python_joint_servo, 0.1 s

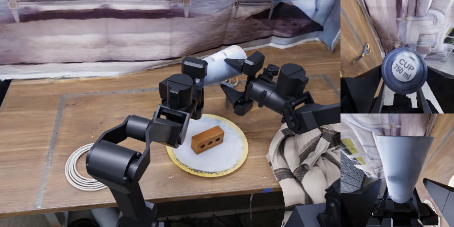R joints 25 81 32 49 -15 90, 362 -32 236, 77 64 0, 0 0 -100, 85. L joints -30 81 33 47 0 -90, 370 37 234, 87 -49 -2, 2 0 100, 70. Camera -317 214 768, 71 -9 -70, -12 -99 0
right.servo_j([0.434, 1.416, 0.565, 0.854, -0.261, 1.567])
right.gripper.move(0.085)
left.servo_j([-0.517, 1.407, 0.571, 0.822, -0.002, -1.576])
left.gripper.move(0.070)

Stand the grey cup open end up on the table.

right.servo_j([0.441, 1.448, 0.593, 0.859, -0.259, 1.563])
right.gripper.move(0.086)
left.gripper.move(0.029)
